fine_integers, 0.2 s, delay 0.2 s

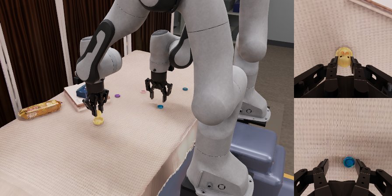R 359 -101 44, 0 -1 -100, -100 0 0, 56. L 529 163 65, 0 0 -100, -18 -98 0, 27. Camera -123 952 715, 40 -77 -50, -89 -46 1
35940,-10051,4425,22192,-22142,119,5567,52950,16350,6541,-31285,2837,49,2678

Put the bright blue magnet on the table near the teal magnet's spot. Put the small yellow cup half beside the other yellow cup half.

42112,-14288,6443,22347,-22133,-16,5593,53012,16368,4493,-31271,2838,48,8
